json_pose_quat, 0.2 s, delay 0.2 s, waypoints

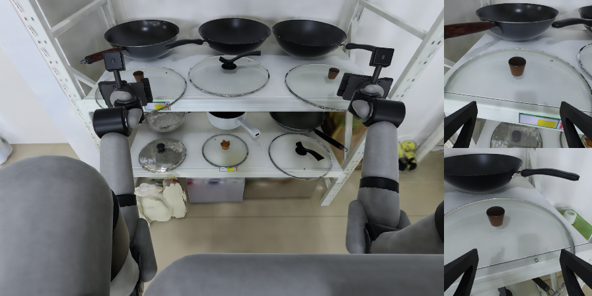R 678 -357 -318, 95 -26 -19, -26 -97 1, 78. L 647 332 -317, 97 17 -19, 17 -98 0, 81. Base. Camera 63 60 21, 70 0 -72, 0 -100 0
{"right": {"position": [0.678, -0.357, -0.318], "rotation": [0.086, 0.766, -0.099, 0.629], "gripper": 0.078}, "left": {"position": [0.647, 0.332, -0.317], "rotation": [0.055, -0.770, -0.067, -0.632], "gripper": 0.081}, "base": [0.000, 0.000, 0.000]}

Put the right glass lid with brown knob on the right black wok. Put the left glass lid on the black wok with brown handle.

{"right": {"position": [0.677, -0.356, -0.319], "rotation": [0.088, 0.767, -0.100, 0.628]}, "left": {"position": [0.647, 0.332, -0.318], "rotation": [0.057, -0.772, -0.068, -0.629], "gripper": 0.080}, "base": [0.020, 0.002, 0.000]}
